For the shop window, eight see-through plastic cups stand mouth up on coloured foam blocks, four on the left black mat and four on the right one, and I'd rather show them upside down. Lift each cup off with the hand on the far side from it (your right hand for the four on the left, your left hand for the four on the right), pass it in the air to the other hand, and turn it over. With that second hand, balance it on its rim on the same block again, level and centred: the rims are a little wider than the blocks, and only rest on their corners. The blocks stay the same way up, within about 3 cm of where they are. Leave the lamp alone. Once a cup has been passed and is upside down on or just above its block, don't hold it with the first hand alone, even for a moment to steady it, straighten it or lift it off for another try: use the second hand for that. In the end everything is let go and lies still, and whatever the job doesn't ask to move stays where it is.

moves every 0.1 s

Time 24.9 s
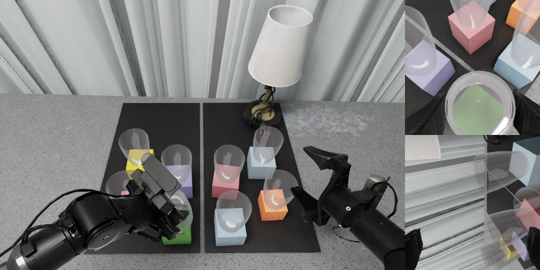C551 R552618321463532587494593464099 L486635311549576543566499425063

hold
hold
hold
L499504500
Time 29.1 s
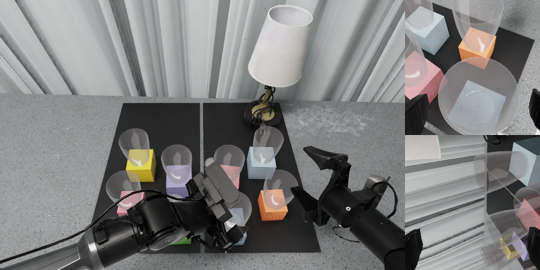C551 R552618321463532587494593464099 L516636308562570535548501412099

L513520507
L507509504
L503502502
hold
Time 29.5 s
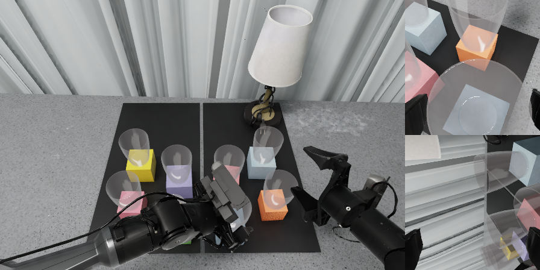C551 R552618321463532587494593464099 L519640309562570534547501412099

L499498500
L498498500
L498498500
L499498501
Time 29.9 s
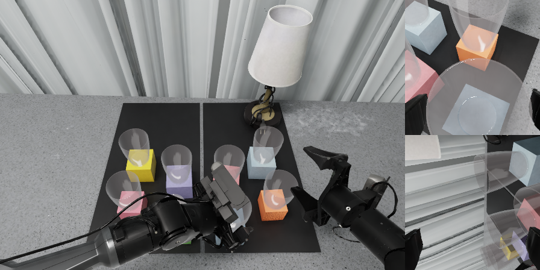C551 R552618321463532587494593464099 L519641309562570535548501412099

L499498501
L499497500
L499497500
L499498500
L499498500
L499498500
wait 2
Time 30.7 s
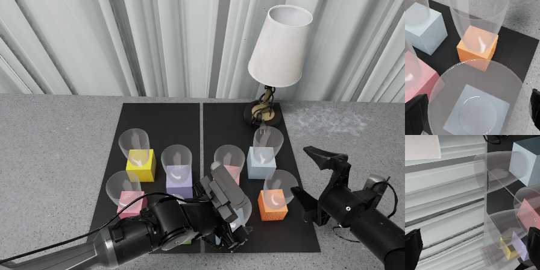C551 R552618321463532587494593464099 L519640309562570535548501412099

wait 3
L500500500499500501494
L500500500500500501494
L500500500500500501488
L500500500499500501488
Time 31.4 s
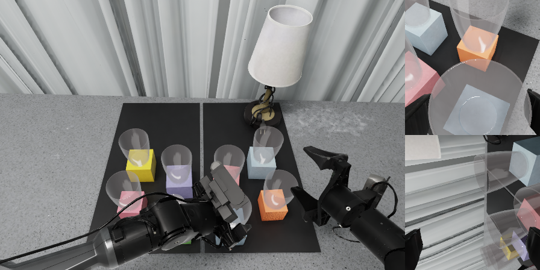C551 R552618321463532587494593464099 L519640309562570535548501412087

L500500500499500500488
L500499500500500500488
L501490500498498498488
L501481501496496496488
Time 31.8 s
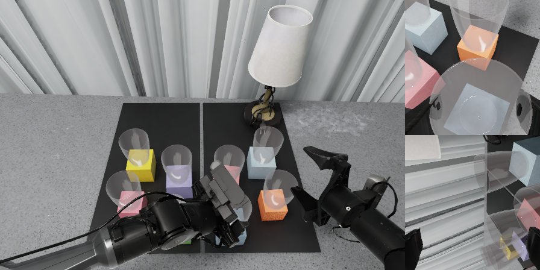C551 R552618321463532587494593464099 L519640309562570535548501412074

L500473503490490491488
L498470505486485487494
L495469508480480482494
L492468509477476479494
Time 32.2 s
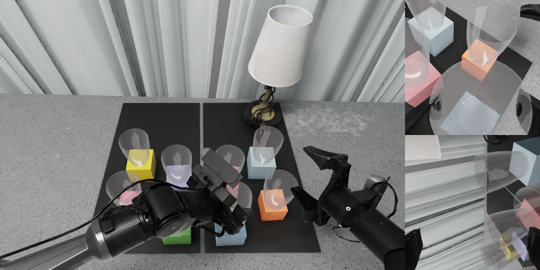C551 R552618321463532587494593464099 L518631312565567536562481424074

R495497501499498501500 L490469511474474476504
R490493502498496502500 L489470513472473475500
R484491502496494503500 L488473515471473474500
R480491500495493504500 L488474515471473473500
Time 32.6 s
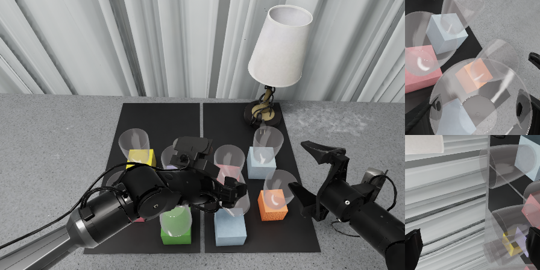C551 R550615323459532586495593463099 L513623317569561539572446456074

R477490499494491504500 L487476517472473472500
R474489499494491505500 L486476518472473471500
R470488499493489505500 L485476521473473470500
R468487499493489506500 L483478523473473469500
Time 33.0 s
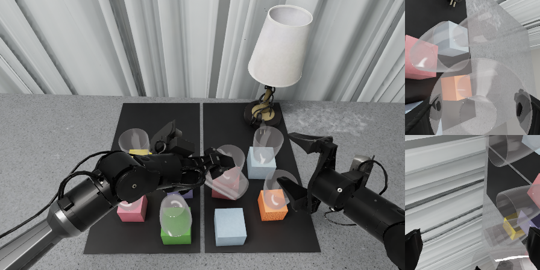C551 R542610324450534580496591458099 L507617323572553544560420498074

R465486498492488506500 L481481524473473469500
R463487498492487506500 L480483525473473468500
R463487497493487506500 L480484524475475469500
R463489497493488506500 L480486524477476471500
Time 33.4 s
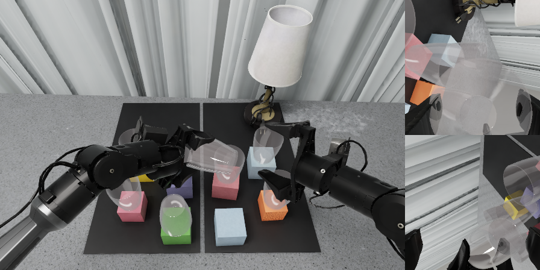C551 R531606326439537570498588452099 L500612331572544553530411534074

R465492497494489505500 L482488521481480474500
R468494497495490505500 L483489518483483477500
R472496498495492504500 L491492511489489483500
R474498498496493504500 L497494505493494489500
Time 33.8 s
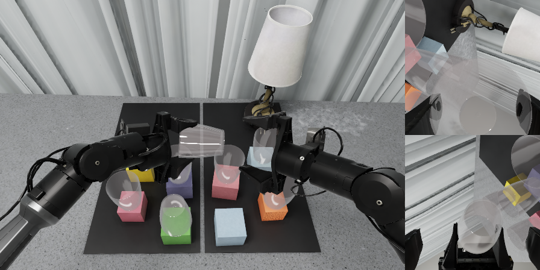C551 R521605329432538563501586449099 L494610337570540560508413549074

R478499498497495503500 L501495502496496492500
R482500498498497503500 L502496501497498494500
R489496497499499504500 L502496501497498494500
R496494496500500503500 L502497501498498495500
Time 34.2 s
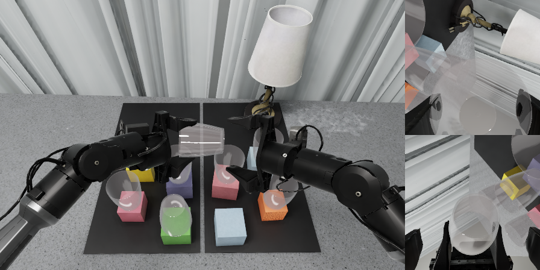C551 R515607330430539559502585447099 L494610337570539560505414550074

R500493495 L502498500498499495500
R501493494 L501498500498499497500
R501493494
R501493494
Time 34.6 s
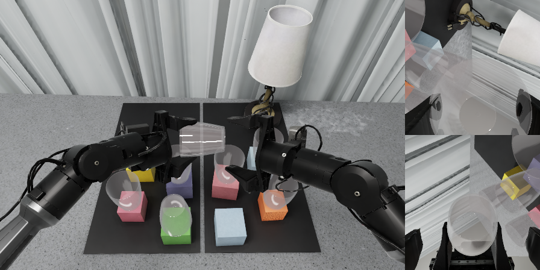C551 R515607330430539560502584446099 L495609337571537560501415552074

R501494494
R501494494
R500496496
R500498497
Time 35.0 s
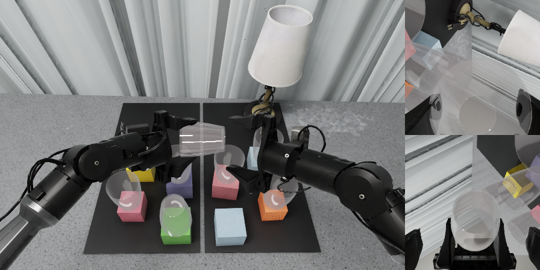C551 R515606329430538560501585447099 L495609337571537560501415552074

hold
hold
hold
hold
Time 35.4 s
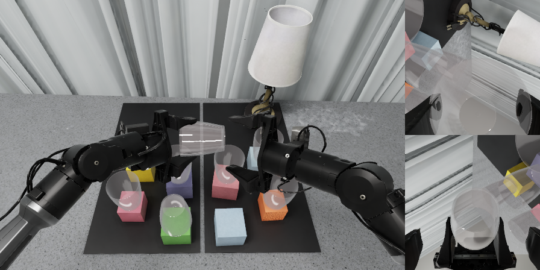C551 R515605328429537560500585447099 L495609337571537560501414552074

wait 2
R493505507499499500495
R487509513499499500495
R481512519500500500492
R478512523501500500492
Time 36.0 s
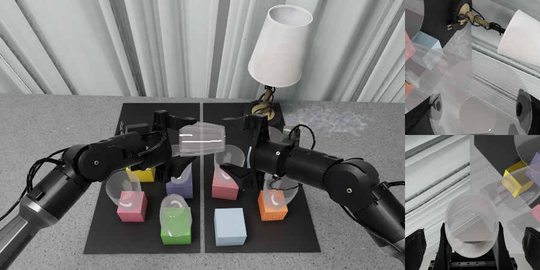C551 R511608331428539558500584445090 L495609337571537560501415552074

R481508522502501501492
R485505519502501500492
R491501512502501500492
R496498507502501500492
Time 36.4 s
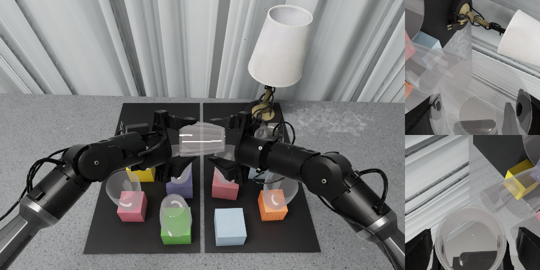C551 R506611336428539558500583444078 L495609337571537560501415552074

R500497505503501500492
R501497504503501499492
R501497504503501499492
R501498503503501499492
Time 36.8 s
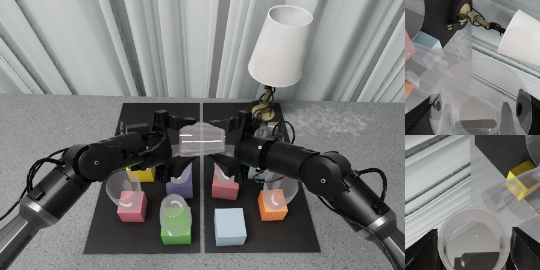C551 R506611336428538559499584445066 L495609337571538560501415552074

R501498503502501499492
R501499502501500499492
R501500502501500499495
R500500501501500499495
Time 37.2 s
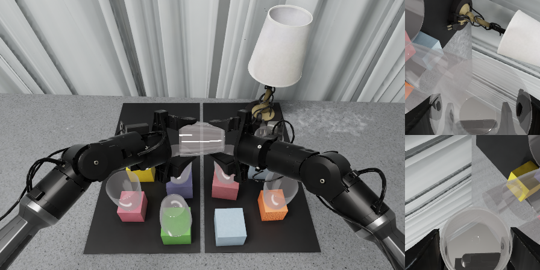C551 R506611336429538559499584446064 L494609337571538560501415552074

R500500500501500500506
L500501500500500500527
L500501500500500500527
L491496494500500500516
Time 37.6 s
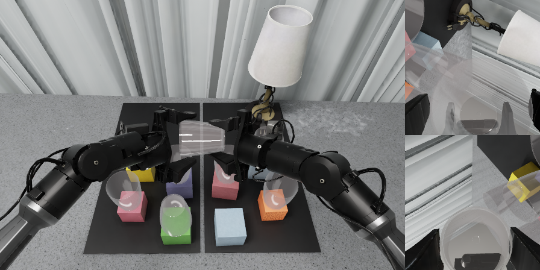C551 R506610337429537559500585447064 L494609337571537560501414552099

L481492488
R500501495502497496500 L465491484500497500500
R500502491505495492500 L453494483500494502500
R501503484510491486500 L439502490500488503500
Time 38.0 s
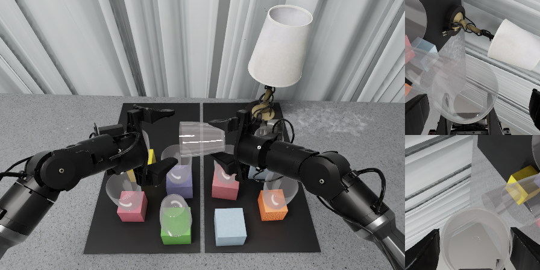C551 R506611336429538559506587450064 L482603332567535566496413549099

R501504478512488483500 L430508497500483504500
R503505472516484478500 L423516503500477506500
R505507469519481474500 L421521506500475507500
R507510468521479470500 L419525504499472507500
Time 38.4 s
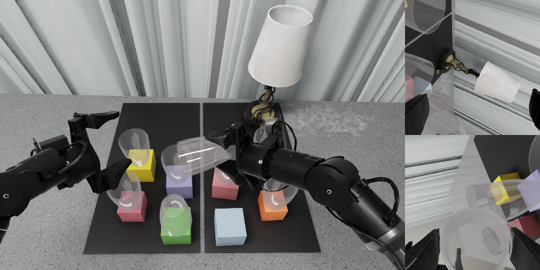C551 R507612329429544554534590472064 L455603331545534582487411543099

R508513468522478469500 L419528503499471507500
R510515470522477468500 L419529498499470507500
R511518472522477468500 L419529495499469507500
R512520474522477468500 L425528491499470506500
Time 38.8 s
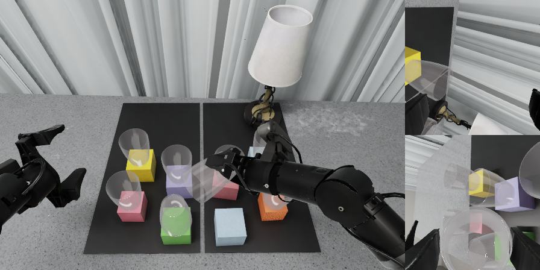C551 R509615320432554549566575508064 L429609328512534593480409536099

R513521476522477469500 L431527489499472506500
R513523480522477469500 L442525489499476505500
R514525483522477468500 L450523490498479505500
R513528486522478469500 L468518496498487503500
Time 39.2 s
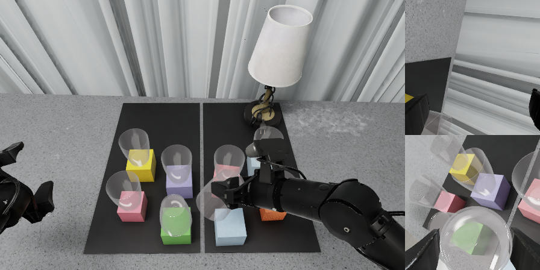C551 R513621314438563547578543545064 L412614322486533593476407529099

R513529488521478470500 L482514501497493502500
R511530492518481473500 L490512505497497501500
R509529495516483477500 L493511506497499500500
R506529498512488483500 L494511506497499500500
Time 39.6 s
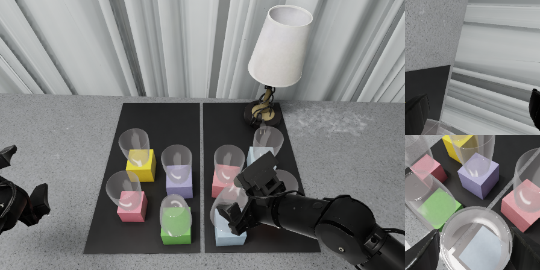C551 R516630310445569547572511568064 L410615321482532593475407528099

R504527501509491487500 L494511507497499501500
R502518502505496493500 L495510506
R502510502503498496500 L497507504
R502504502 L498505503
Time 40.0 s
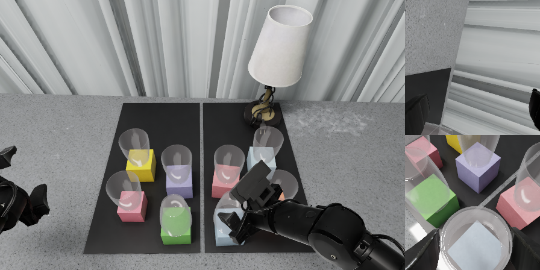C551 R516635310447570548568502573064 L409616321481533593476407528099

R502503502 L499503503
R502503502 L500502502
R502503502
R502503501
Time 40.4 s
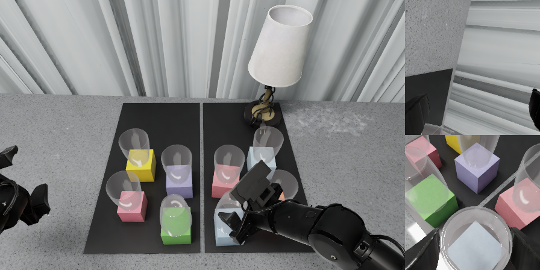C551 R516635310448570548568500573064 L409617322481534592476407529099

R502503501
R501502500
hold
hold
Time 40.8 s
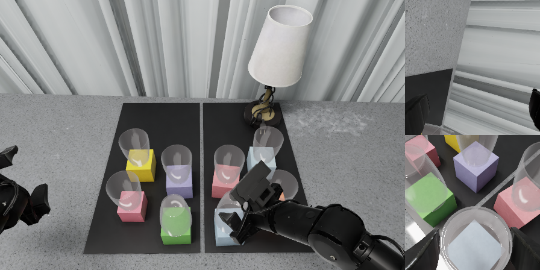C551 R517635310448570549568499573064 L409617322481534592476407529099

hold
R500505500
R500509500499500500500
R500513501
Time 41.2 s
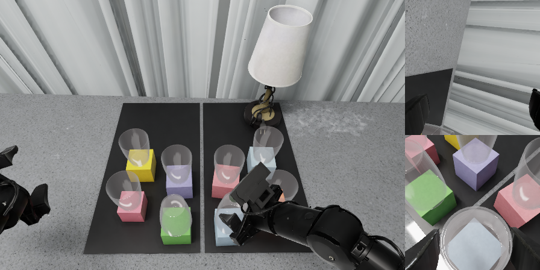C551 R517637310449571548568500573064 L409617322481534592476407529099

R499513501
R499511500
R498508500
R498505500
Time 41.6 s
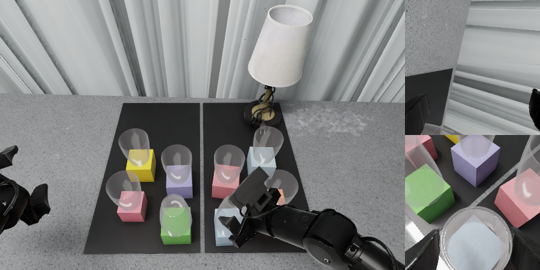C551 R517641311449571548568500573064 L409617322481534592476407529099

R499504499
R499503499
R500503499
R500503499
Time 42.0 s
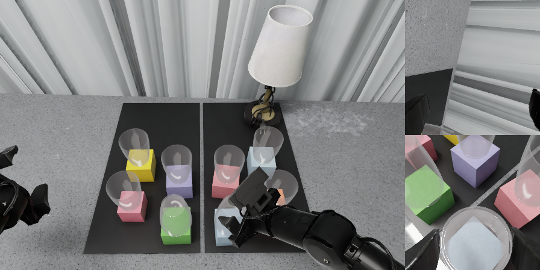C551 R517641311449571549568499573064 L409617322481534592476407529099

R499503498
R499502498
R500502499
R500502499
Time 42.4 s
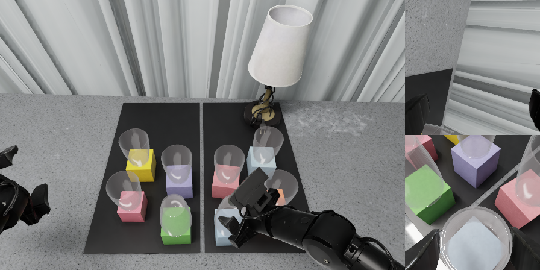C551 R517641311448570549568499573064 L409617322481534592476407529099

hold
hold
hold
R500501499498500500536
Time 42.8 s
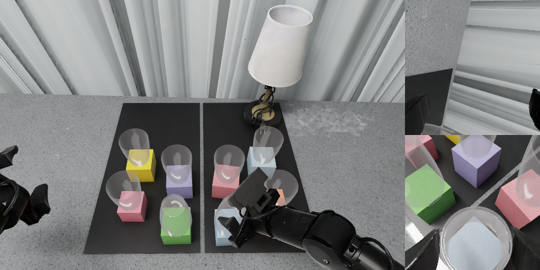C551 R516641311448571548568500573070 L409617322481534592476407529099

R500501499498500500536
R503489497499500500523
R507478496
R503460497
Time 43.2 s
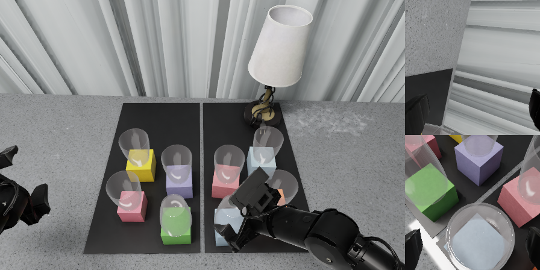C551 R517638309448572547568501574099 L409617322481534592476407529099

R498447499
R475448509501499499500
R454457519
R435473524500499498500
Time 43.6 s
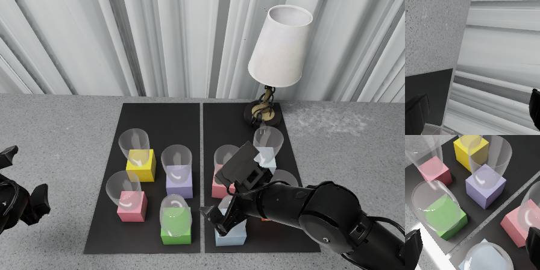C551 R506622312447571546566501575099 L409617322481534592476407529099

R427483525500499499500
R424493520
R424499515502500500500
R431504509503500501500
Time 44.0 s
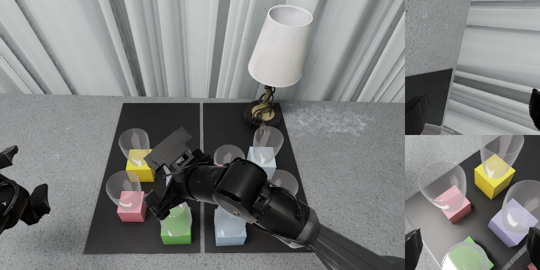C551 R478624318447573543564501577099 L409617322481534592476407529099

R438506506504500502500
R453506503504500502500
R465504504505501503500
R483492504506501504500
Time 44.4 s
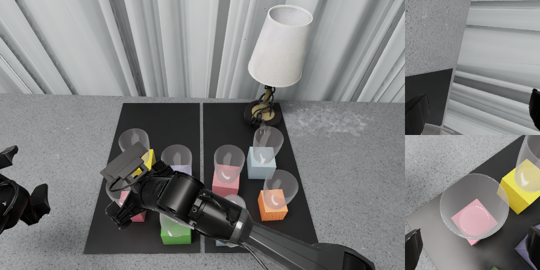C551 R460635318449575541563500578099 L409617322481534592476407529099

R495481504506501505500
R503473504506501506500
R505471503506501505500
R506472503506501505500
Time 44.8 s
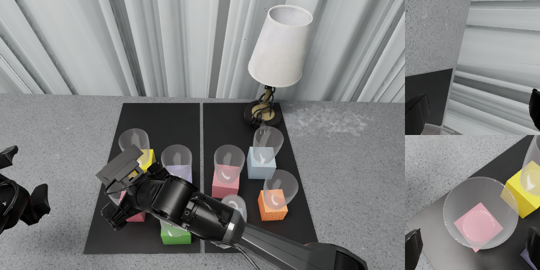C551 R459636319448574542563501577099 L409617322481534592476407529099

R506472503505501504500
R505476502504501504500
R504483501503500503500
R503491500
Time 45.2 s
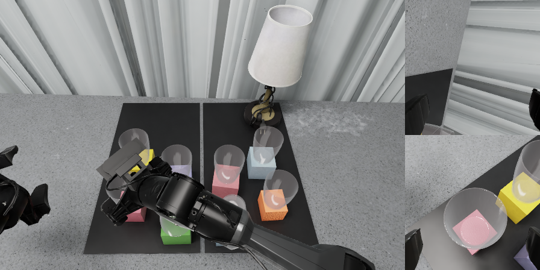C551 R460630319445570545564500577099 L409617322481534592476407529099

R501497501
hold
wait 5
R495511504
R490521508500501499500
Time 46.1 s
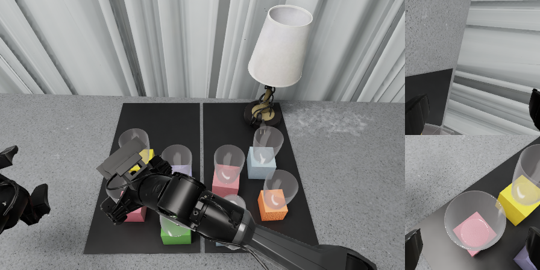C551 R459630320444569546564500577099 L409617322481534592476407529099

R485531512
R483538515
R486533513
R489525511
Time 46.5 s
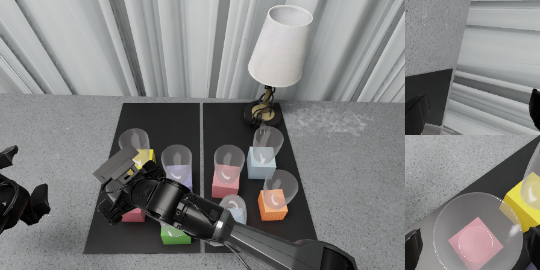C551 R454641323446571546564499577099 L409617322481534592476407529099

R495513506
R499504503
hold
hold
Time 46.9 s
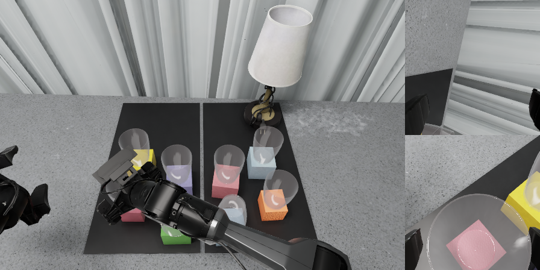C551 R453643325446571546564499577099 L409617322481534592476407529099

R502500501
hold
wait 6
R500499500499500500494
R500499500499500500494
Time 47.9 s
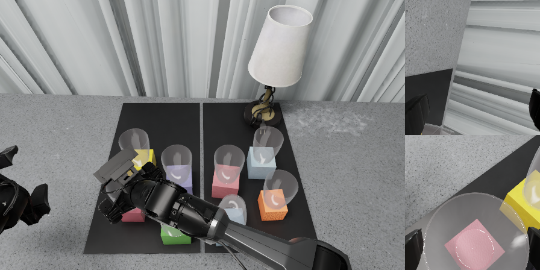C551 R453643325446571546564499576095 L409617322481534592476407529100

R500498500500500500488
R500499499499500500488
R499499498499500500488
R500499499499500500488
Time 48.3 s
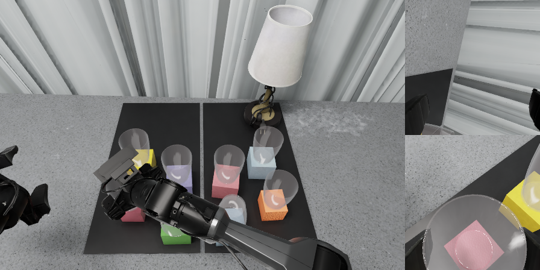C551 R453643325446570546565499576077 L409617322481534592476407529100

R500492499498501502488
R501484500496503503488
R503475502492508509494
R506469504488512513494
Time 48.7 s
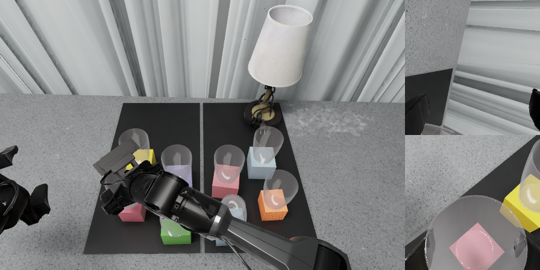C551 R453638325445570545568507573074 L409617322481534592476407529100

R512468506483516518494 L509497504500505499500
R517464507479519522504 L519494508500509497500
R524464508476521525500 L532490512499514496500
R528463509475522528500 L541486513499518495500
